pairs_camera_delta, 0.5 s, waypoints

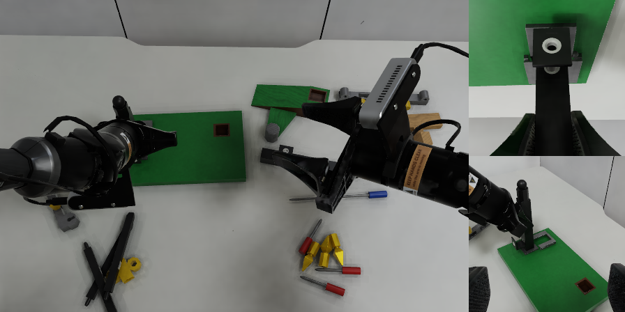R 79 -28 545, -83 -28 47, 49 -76 41, 72. L -169 -35 711, -4 -20 98, -100 4 -3, 20. Camera 700, 0 -47 -89

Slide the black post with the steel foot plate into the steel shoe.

R: position x=+0 y=+0 z=+0 grip=-1 | L: position x=+0 y=-10 z=+7 rotation rx=-0.2 ry=+0.0 rz=-0.2 grip=-12
